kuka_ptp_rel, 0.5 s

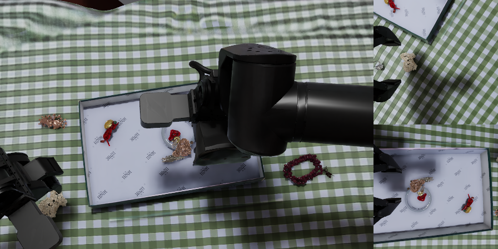R joints -63 -25 90 -103 -30 69 35, 388 -13 89, 0 19 -98, 100 4 0, 43. L joints -86 75 -125 -124 -21 -2 -60, 289 281 99, -5 -4 -100, -56 83 0, 62. Camera 158 27 904, 30 -2 -95, -6 -100 0

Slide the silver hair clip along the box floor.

R: PTP_REL {A1 -1.10, A2 16.16, A3 7.44, A4 11.99, A5 3.33, A6 1.78, A7 2.45}
R: GRIP(23.8)
L: GRIP(63.0)
